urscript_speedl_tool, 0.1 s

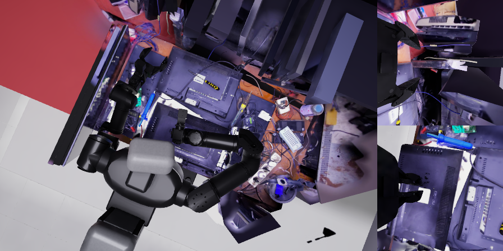R -49 1341 3, -1 100 0, 99 1 -17, 14. L -155 1252 463, 50 30 82, 86 -1 -52, 92. Camera 1462, 0 100 4, 100 0 0

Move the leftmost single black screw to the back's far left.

speedl(in_tool([0.004, -0.005, 0.044, 0.00, 0.00, 0.00]), a=5) # right
rq_move(218) # right
speedl(in_tool([0.000, 0.000, 0.000, 0.00, 0.00, 0.00]), a=5) # left
rq_move(0) # left
